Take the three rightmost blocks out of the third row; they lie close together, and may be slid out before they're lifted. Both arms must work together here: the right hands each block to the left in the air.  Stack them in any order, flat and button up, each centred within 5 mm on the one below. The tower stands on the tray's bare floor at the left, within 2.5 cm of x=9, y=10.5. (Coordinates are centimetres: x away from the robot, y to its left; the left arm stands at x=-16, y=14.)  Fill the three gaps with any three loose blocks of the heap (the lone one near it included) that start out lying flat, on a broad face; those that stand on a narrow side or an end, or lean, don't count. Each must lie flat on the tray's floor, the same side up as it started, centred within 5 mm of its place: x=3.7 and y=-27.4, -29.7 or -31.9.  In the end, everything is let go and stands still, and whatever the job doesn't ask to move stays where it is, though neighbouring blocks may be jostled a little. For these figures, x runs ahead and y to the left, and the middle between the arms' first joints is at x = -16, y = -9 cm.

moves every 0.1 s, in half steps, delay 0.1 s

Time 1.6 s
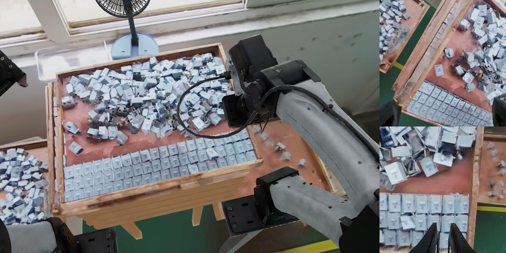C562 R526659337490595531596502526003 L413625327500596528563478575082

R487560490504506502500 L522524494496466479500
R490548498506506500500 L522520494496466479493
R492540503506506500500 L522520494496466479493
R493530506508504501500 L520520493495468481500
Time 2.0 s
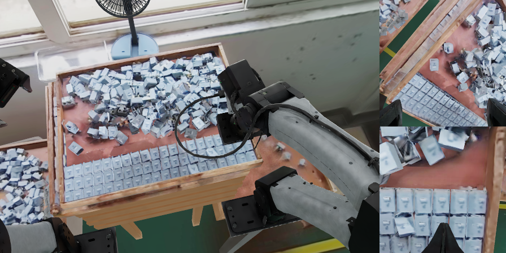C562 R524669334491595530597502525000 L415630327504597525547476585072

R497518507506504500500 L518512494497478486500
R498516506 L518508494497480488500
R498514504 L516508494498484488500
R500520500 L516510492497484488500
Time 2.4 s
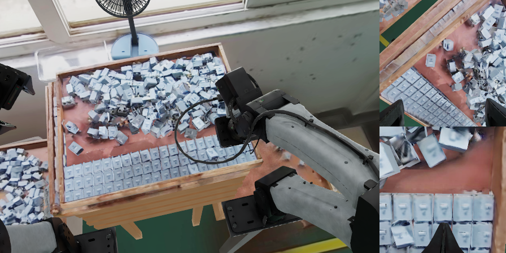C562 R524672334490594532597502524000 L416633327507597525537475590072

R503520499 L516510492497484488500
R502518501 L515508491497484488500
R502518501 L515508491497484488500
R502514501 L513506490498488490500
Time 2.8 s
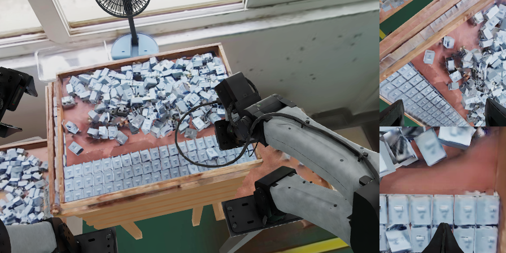C562 R524675334490594532597502524000 L417635326510597524529475592072

R502510501 L510502491499490493500
R502504501 L509498493500494496500
L508496492
R503502499 L508496490
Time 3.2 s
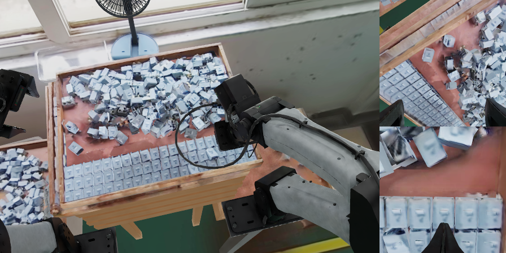C562 R524676334490594533597503524000 L417635327510597524525474593072

R503504497 L508496490
R503504497 L509496489
R503504497 L509496489
R503504497 L509496489
R504504495 L509496489
R504502495 L509496489
R503502497 L508496490
R503502497 L506498492
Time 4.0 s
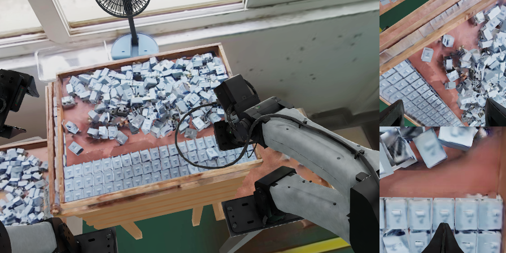C562 R524676335490594533597502524000 L418635326510596525525473593072

R503502497 L505500493
R503502497 L504502495
R503502497 L504500495
R503502497 L502500494
R503502497 L502502494
R502502496 L502500494
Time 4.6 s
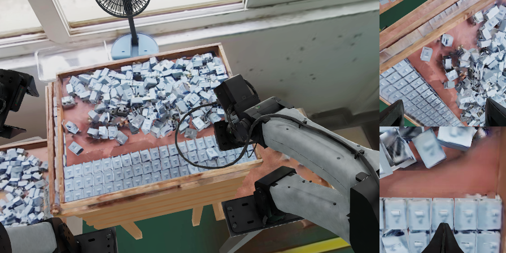C562 R524676335490594533597502524000 L418635326511596525524473593072

R502502496 L504502495
R502502496 L502502494
R503502497 L502502494
R502502496 L504500495
R500514496 L509514493493488491500
R498526495 L515528491490474483500
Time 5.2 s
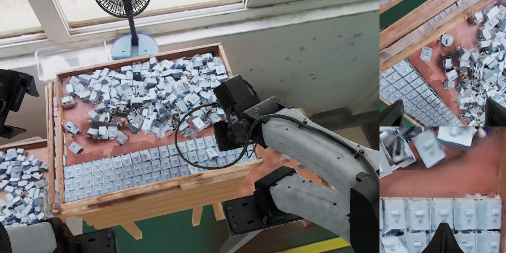C562 R524677334491594533597501524000 L418635326511596525523473593072

R500528496 L521540491489462476492
R497520503 L522542494490456472492
R500500500500500500500 L500500500500500500500
L500500500500500500500
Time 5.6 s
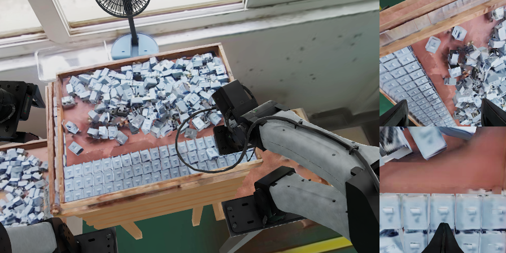C562 R524680334491594532597501524000 L421642324518596520506479598065

R502498494 L497492503503504503500
R502498494 L497496501
R502498494 L496498500
R502500496 L500506500497488497500
R501502498 L504514500496478490500
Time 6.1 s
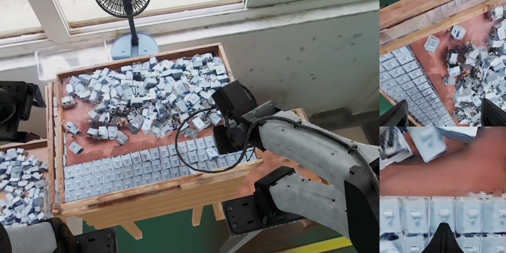C562 R524680334491594532597501524000 L421641324518596521507477597065

R500504500 L509522499494468484500
R500506500 L510524502493462480500
R498506504 L514528504494458478493
R497506507 L516532503493454475493
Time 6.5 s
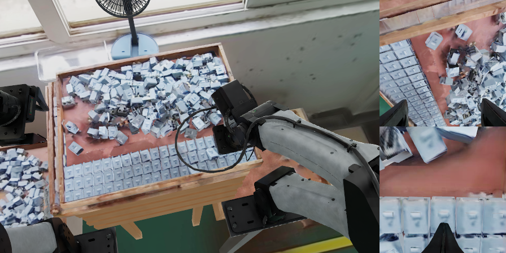C562 R524680334492594532597501524000 L423645324522595521490481598062

R497504512 L517538501492450473493
R496504516 L515536500493450471500
R496504514 L514536502493448471491
R496504514 L516534504495448472492
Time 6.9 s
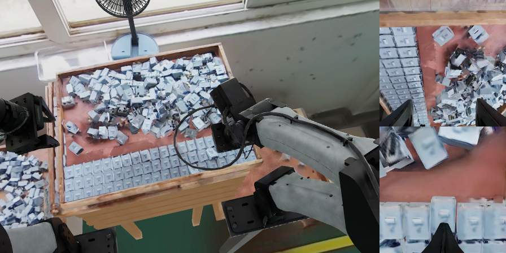C562 R523680336492594532597500524000 L426652323530593521466489593053

R499504508 L518534508495450472500
R500504504 L520532510495450472500
R502494501489500500500 L522532520496464479500
R501482503481500499500 L528532527499476487500
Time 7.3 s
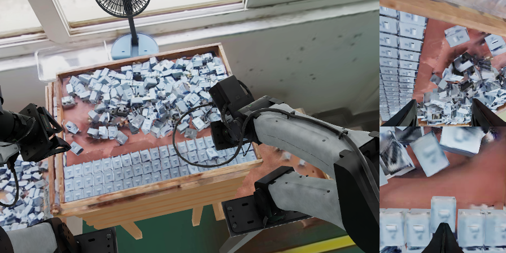C562 R523680337492594532597500524000 L429659323536590525445499584049

R500472504474500495514 L520520526500486494500
R496464509469498496506 L514510519500492496500
R494468508461496494511 L502504512500494496500
R498476506452494491505 L502504505
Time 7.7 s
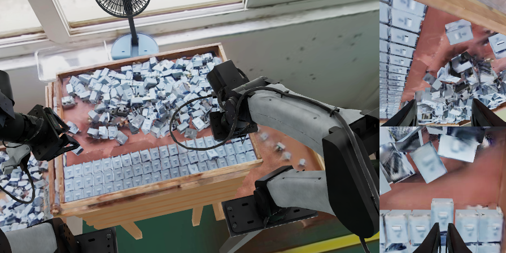C562 R522676340496598519597500522008 L431661326535589528441498581049

R497482503446492490519 L502504501
R498482499442492489514 L503504499
R500490496447494491515 L503504497495498496500
R502496490451494492508 L503504497
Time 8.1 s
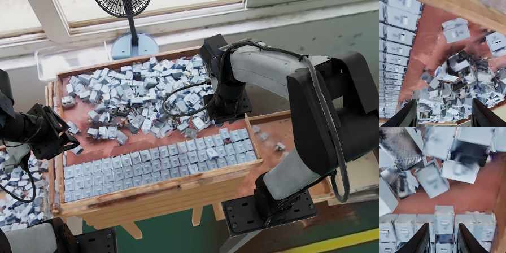C562 R520674345502600496597499525030 L431660326535589529441498580049

R506498481465496496505 L503504497
R506500481477498499500 L503504497
R505502483484498502500 L503506497
R505508489488500502500 L503504497
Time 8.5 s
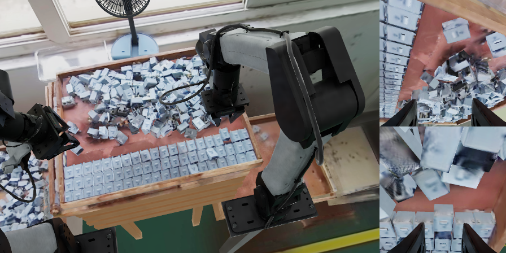C562 R520675344506599485596499526034 L431660326535589529440498580049

R503514493490500502500 L503506497
R502512494492500503500 L503506497
R502508494494500504500 L503504497
R503506493494500504500 L503506497
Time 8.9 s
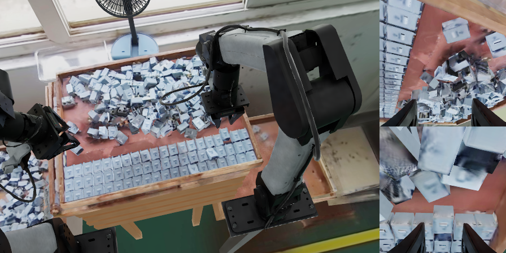C562 R521676344506598483596499527034 L431660326535589529440498580049

R504504491493500501500 L503504497
R504504491493500501500 L503506497
R504504491493500501500 L503504497
R501504492492500503500 L503504497
R501504492492500503500 L503504497
R502504490492500503500 L503506497
R503502493493500501500 L503504497
R503502493495500502500 L503504497
R503502493495500502500 L503506497
R501502492493502501500 L503506497
R501502492492502503500 L503504497
R502510490492502503500 L503504497
R503516488492504503500 L503504497
R505522489492506503500 L503504497
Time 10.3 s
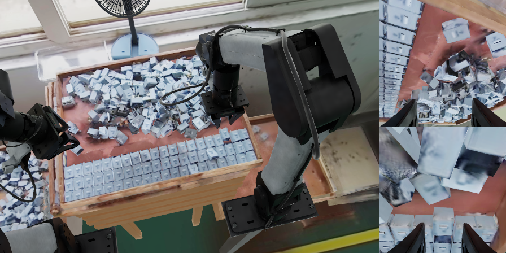C562 R521677344506598483596499527034 L431660326535589529440498580049

R505524487492508503500 L503506497
R504520491493508501500 L503504497
R502520490493508501500 L502502496
R501520492494508504500
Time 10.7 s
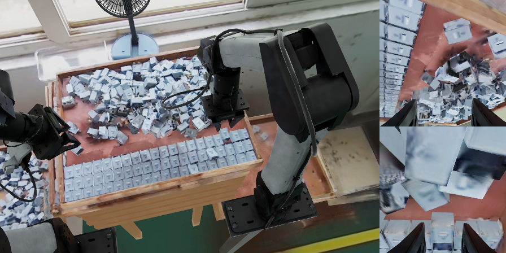C562 R521680343505598482597499525034 L431661326536589528440499580049

R502518490492508503500
R502514490492508503500
R501508492495506502500
R501504492495506502500
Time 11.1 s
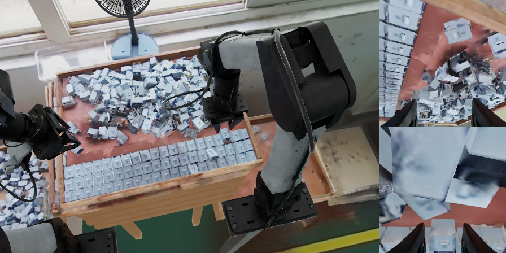C562 R521682343505598482597500523034 L432661326536589528440499580049

R504504491495504502500
R503502493493504501500
R503502493493504501500
R504502491493504501500
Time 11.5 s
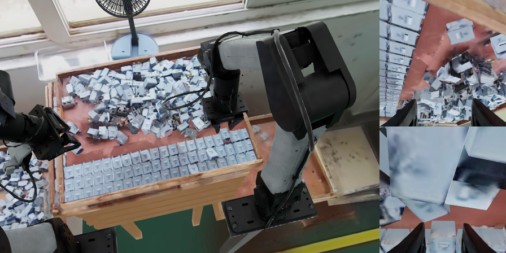C562 R521682343505598482597500523034 L432661325537589527440500580049

R504502491493504501500
R504502491493504501500
R504502491493504501500
R504502491493504501500
R501502492495502502500
R501500492
R501500492
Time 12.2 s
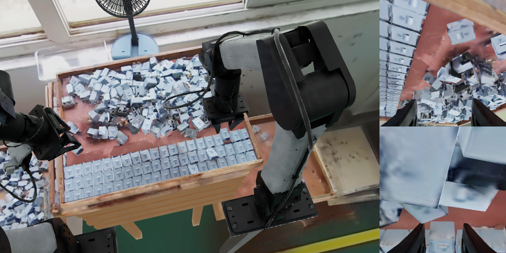C562 R521682343504598481598501522034 L432661325537589527440501580049

R501500492
R503500493
R503500493496500500476
R503500493496500500476
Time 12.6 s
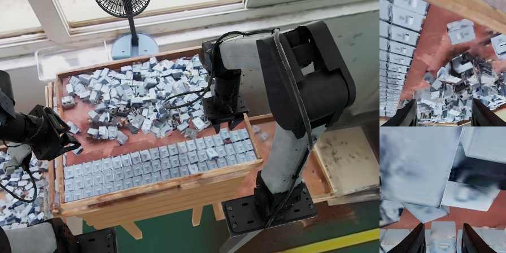C562 R521682343503598480598501522024 L432661325537589527440501580049

R503500493496500500486
R503500493496500498492
R501500492496500498492
R501500492496500498492
R502472496
R501446498
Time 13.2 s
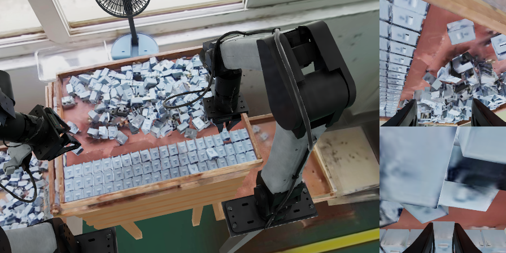C562 R521682343503598480598501521019 L432661325537589527440501580049

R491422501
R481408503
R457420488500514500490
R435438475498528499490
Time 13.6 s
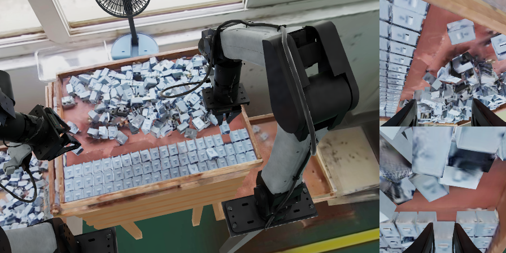C562 R519672345503598480598501519019 L432661325537589527440501580049

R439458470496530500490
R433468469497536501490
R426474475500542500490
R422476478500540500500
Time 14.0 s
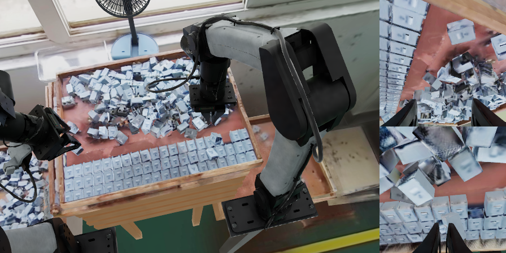C562 R509669341501598478600500504006 L432661325537589527440501580049

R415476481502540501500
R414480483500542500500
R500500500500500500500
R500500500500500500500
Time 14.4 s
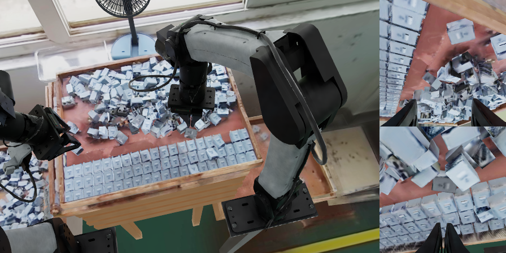C562 R497666337497598478600501491006 L432661325537589527440500580049

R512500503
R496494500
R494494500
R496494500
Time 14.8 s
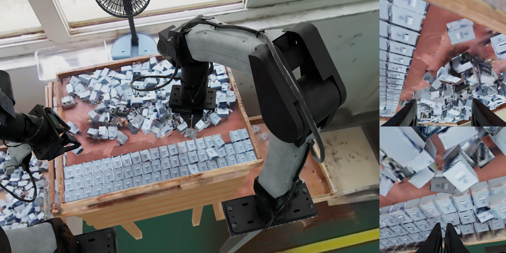C562 R500667338497597477599500490006 L432661325537589527440500580049

R496494500
R507494499504482502510
R519494495506466500510
R532494492506454500511
R541494491506448500505
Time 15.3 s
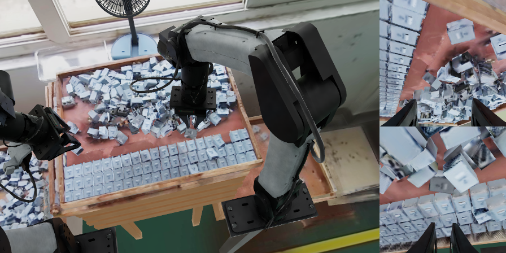C562 R501668337499597477600501500018 L432661325537589527440500580048

R544490493508444501508
R545488495508442501506
R548490494508442501514
R545492495506442500511
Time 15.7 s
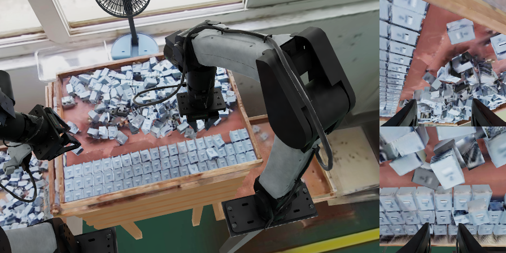C562 R507668336503598479597502524030 L432661325537589527440500580048

R543496496506442500506
R536500498506444500500
R527500498506456500500
R516502503506470500500
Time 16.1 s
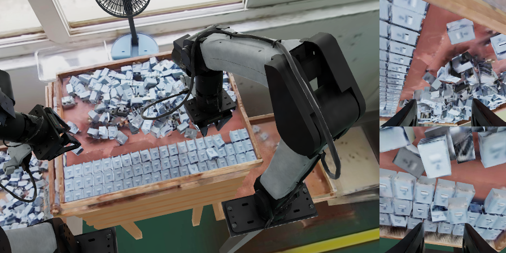C562 R512669334508598480589502546036 L432661325537589527440500580048

R510504508508482501500
R507508509508490501500
R508510508507494503500
R507512509507494503500
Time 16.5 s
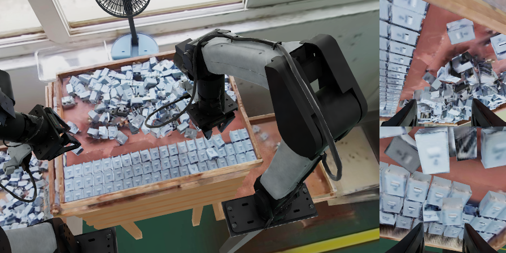C562 R514671334509598481586501551036 L432661325537589527440500580048

R505510509507494503500
R502504510507494503500
R501498509506496502500
R501496509506496500500
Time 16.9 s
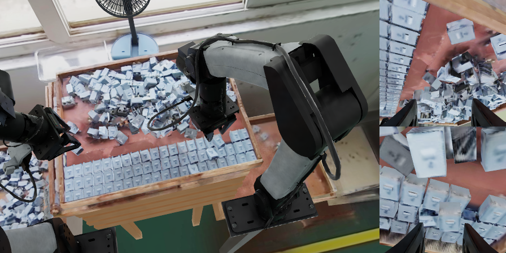C562 R514673334509598482586502551036 L432661325537589527440500580048

R501496509506496500500
R501496507506496500500
R501494507506496502500
R501494507504496502500
R502494505504496502500
R500494504504496500500
R500494504504496500500
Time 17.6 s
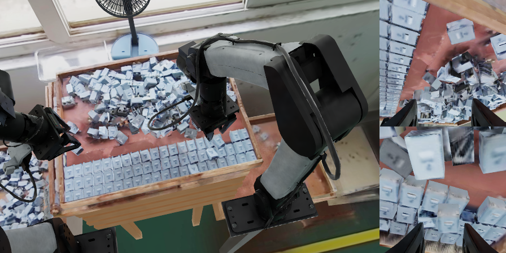C562 R514673334509598482586501551036 L432661325537589527440500580048

R500494504504496500500
R500494504
R500494504
R502502505
R504508506
R502514505
R503518503
R502516505
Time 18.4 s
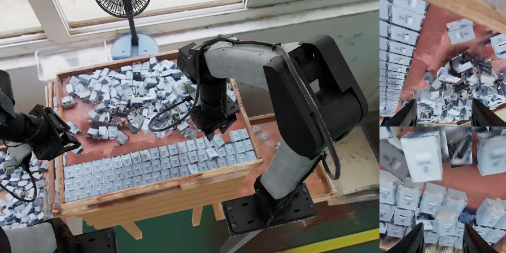C562 R515674334509598483585501552036 L432661325537589527440500580048

R502518505
R502520505
R503520503
R504514502
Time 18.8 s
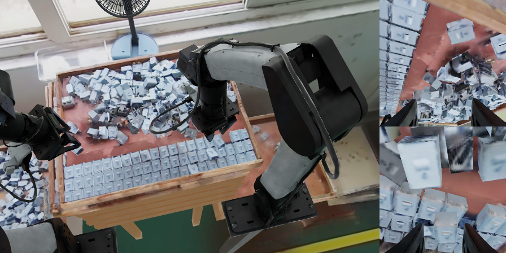C562 R515676335509598484585501552036 L432661325537589527440500580048

R503510503
R504506502
R504506502
R504506502
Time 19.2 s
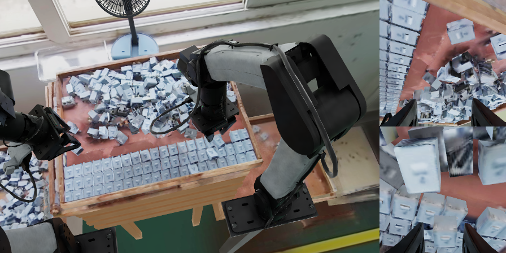C562 R515676335509598485585501552036 L432661325537589527440500580048

R504506500
R504506500
R504506500
R504506502
R504506502
R502506501
R503506499
R503506499
R503504499
R503504499
R502504501
R502504501
R502504501
R502504501
R502504501
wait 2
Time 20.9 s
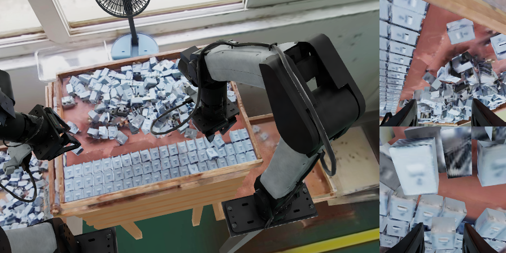C562 R515677335509598484585501553036 L432661325537589527440500580048

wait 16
R502502496
R502504494
R502504496
hold
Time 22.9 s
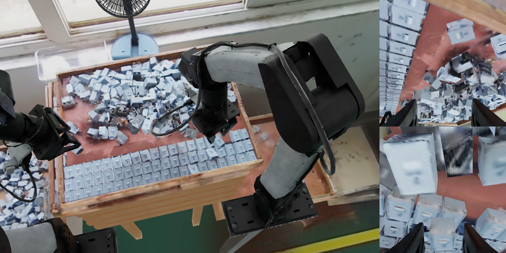C562 R516678334510598483585500553036 L432661325537589527440500580048

hold
hold
hold
hold
R499498502502500501474
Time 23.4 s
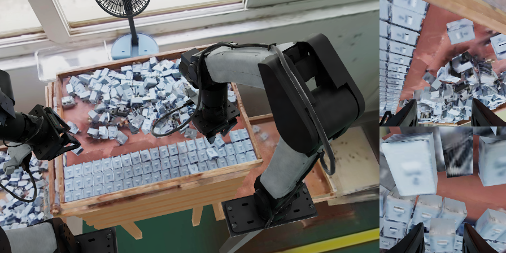C562 R516678335510598484585500553036 L432661325537589527440500580048

R500498500502500501474
R500498500502500501486
R500498500502500501492
R500498500502500501492
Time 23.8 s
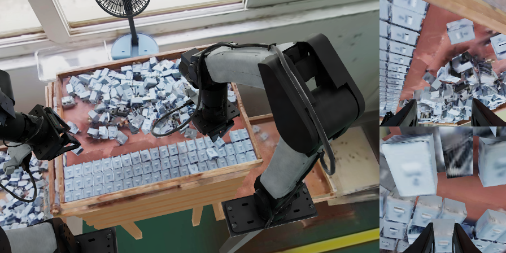C562 R516678335509598484585500553019 L432661325537589527440500580048

R500498500502500501492
R499470502
R498444504
R490420504
R481406505502502501490
R464424492498520499490
R453446478494536498490
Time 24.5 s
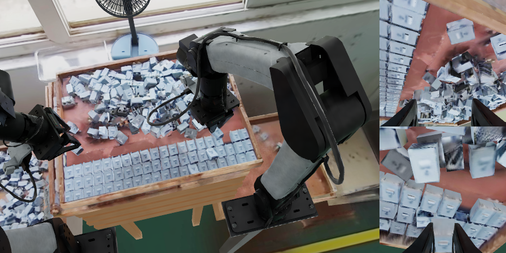C562 R513667338508599487586500551019 L432661325537589527440500580048

R435468468492548499490
R422480469492556499490
R412488472493562501490
R406490476493564501490
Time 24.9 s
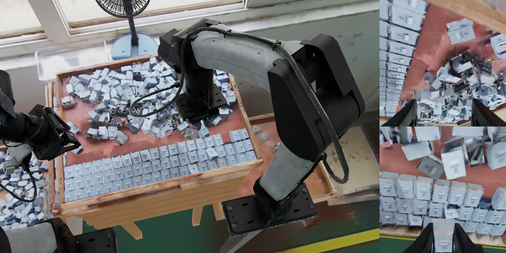C562 R502664334506599485595500532019 L432661325537589527440500580048

R402488480495564502490
R397488487497564503490
R418490489497552501490
R417492491497548501490
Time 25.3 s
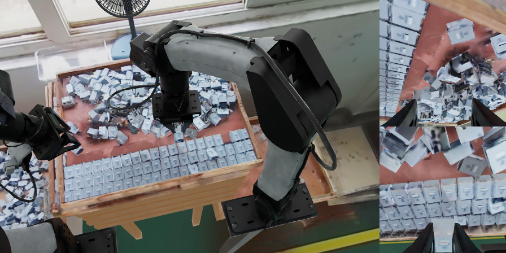C562 R488663332501598483600500506019 L432661325537589527440500580048

R413492496497548501490
R412492498498544504490
R415492497498548504490
R419492496498554504490
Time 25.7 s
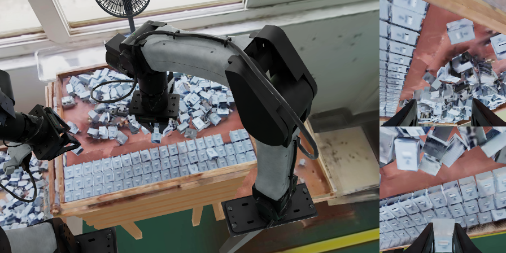C562 R477663331497598483599500486019 L432661325537589527440500580048

R414492498498558504490
R409492499498560504490
R407492500497562503490
R406492502497562503490
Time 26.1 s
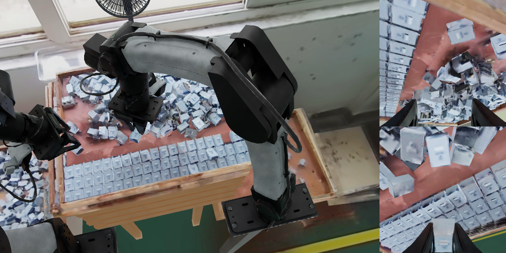C562 R465662332492598484592501460019 L432661325537589527440500580048

R409494501497560503490
R418496500497554501490
R429496498497548501490
R442496499497540501490
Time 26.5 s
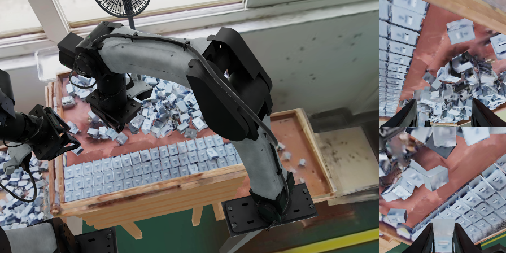C562 R453662333487598487578502438019 L432661325537589527440500580048

R453496498498532499490
R460496498500526500490
R467498497500520500490
R474500495499516497490
